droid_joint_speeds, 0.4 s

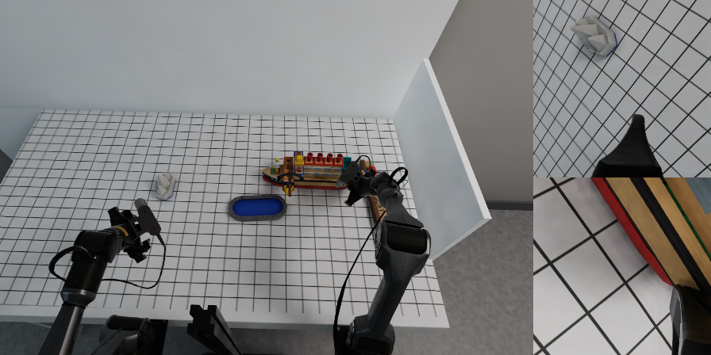R joints -11 115 -76 33 32 -90, 479 -318 45, 46 23 -86, 76 -60 25, 0. L joints -4 52 -48 6 59 52, 229 299 201, 53 1 -85, -72 -53 -45, 62. Camera -101 -35 988, 54 0 -84, 3 -100 2

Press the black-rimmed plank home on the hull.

[0.00, 0.00, 0.00, 0.00, 0.00, 0.00, 1.00, 0.00, 0.00, 0.00, 0.00, 0.00, 0.00, 0.38]
